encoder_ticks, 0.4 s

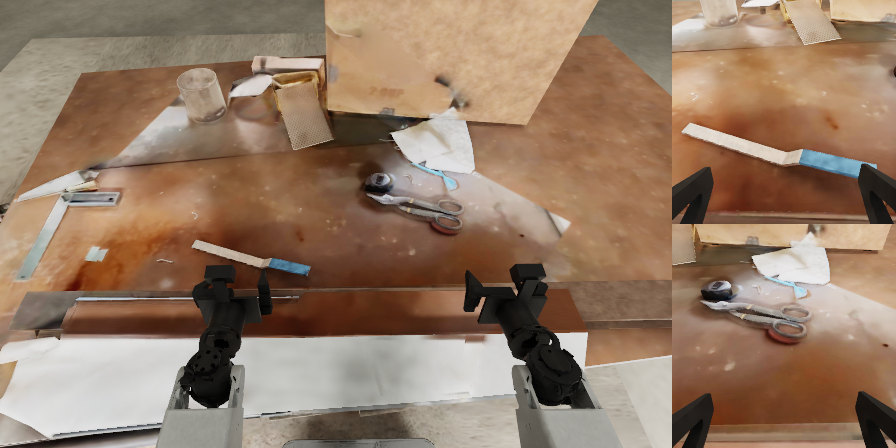R joints 31 -4 -3 127 -5 -27 0, 441 -248 183, 93 -1 -37, -1 -100 -1, 89. L joints -31 3 3 -126 4 26 0, 449 249 182, 93 2 -36, 1 -100 -1, 89. Torso joints -275. Base. Camera 164 57 787, 56 0 -83, -1 -100 -1
2406,2006,2015,3489,1989,1742,2043,89,1701,2085,2079,618,2090,2345,2042,89,-275,0,0,2048

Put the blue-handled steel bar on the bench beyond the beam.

2406,2006,2015,3489,1989,1742,2043,89,1702,2092,2078,618,2090,2354,2052,89,-275,2,-3,2049
